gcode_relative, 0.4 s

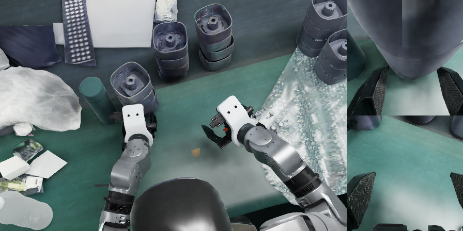R 318 -132 67, 74 36 -56, 44 -90 0, 81. L 390 48 34, 82 -14 -55, -16 -99 2, 52. Camera 2 -12 919, 38 -2 -93, -25 -97 -8

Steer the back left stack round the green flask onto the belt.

T1 G91 G1 X0.0 Y0.0 Z0.0 A0.0 B0.0 C0.0 S82.0
T2 G91 G1 X43.9 Y-5.2 Z-0.4 A0.5 B0.2 C5.0 S39.3
